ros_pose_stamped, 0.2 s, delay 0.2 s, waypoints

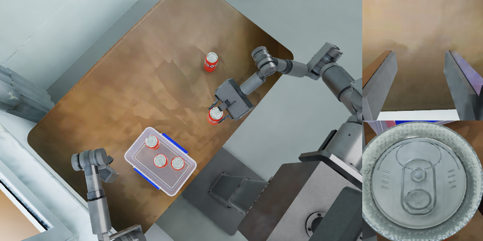R 377 -181 218, 19 63 -76, 96 -30 -1, 65. L 600 298 151, -10 0 -100, -99 -3 10, 33. Camera 337 107 1316, 13 -15 -98, -78 -63 0
right_pose: {position: {x: 0.3771, y: -0.1810, z: 0.2180}, orientation: {x: -0.755, y: -0.555, z: -0.279, w: 0.210}}
right_gripper: {position: 0.0653}
left_pose: {position: {x: 0.5995, y: 0.2976, z: 0.1512}, orientation: {x: 0.716, y: -0.697, z: -0.036, w: 0.033}}
left_gripper: {position: 0.0327}

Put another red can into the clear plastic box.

right_pose: {position: {x: 0.3740, y: -0.1131, z: 0.2324}, orientation: {x: -0.736, y: -0.577, z: -0.276, w: 0.222}}
right_gripper: {position: 0.0242}
left_pose: {position: {x: 0.6001, y: 0.2927, z: 0.1517}, orientation: {x: 0.714, y: -0.699, z: -0.034, w: 0.036}}
left_gripper: {position: 0.0323}
